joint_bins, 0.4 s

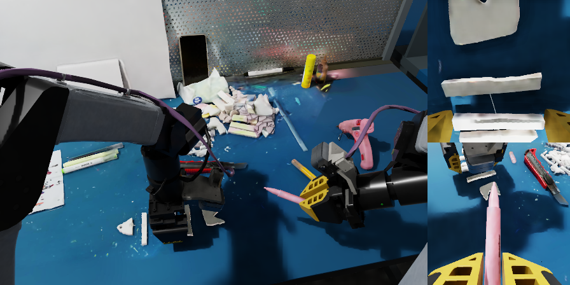R joints -28 96 51 -60 -57 -107, 260 -213 98, 28 80 -53, 94 -33 -1, 10. L joints -34 115 76 -50 3 54, 295 23 16, -3 -5 -100, -100 -4 3, 69. Camera -90 -30 579, 72 -5 -69, -7 -100 0

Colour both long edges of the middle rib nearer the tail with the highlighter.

133 127 127 133 129 133 0 146 108 132 124 181 152 175
